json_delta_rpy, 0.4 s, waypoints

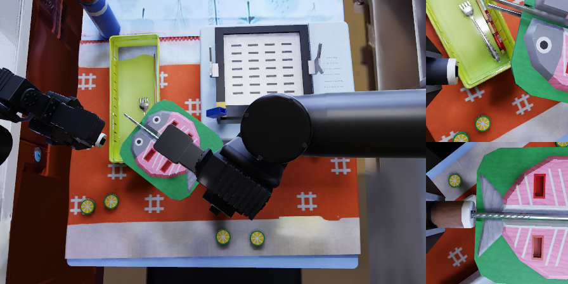R 264 -4 174, -1 0 -100, 82 -57 0, 30. L 380 286 123, -12 -23 -96, -92 40 2, 30. Camera 230 11 843, 19 2 -98, 1 -100 -2

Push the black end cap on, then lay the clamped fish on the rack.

{"right": {"position": {"x": -0.3, "y": 0.1, "z": 1.1}, "rotation": {"roll": 0.1, "pitch": 0.1, "yaw": 0.0}, "grip": 0.00}, "left": {"position": {"x": 68.8, "y": -31.8, "z": 47.1}, "rotation": {"roll": -0.2, "pitch": -1.2, "yaw": -11.2}, "grip": 0.00}}
